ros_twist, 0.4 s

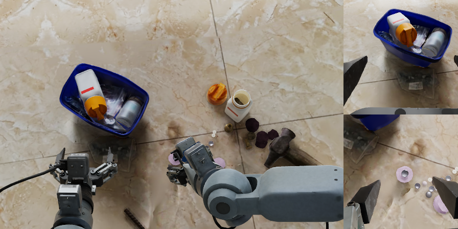R 382 -3 128, 46 20 -86, 40 -92 0, 70. L 423 213 213, 80 -12 -59, -14 -99 1, 101. Camera 104 67 1436, 29 -5 -96, -15 -99 0

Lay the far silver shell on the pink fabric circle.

finished: true
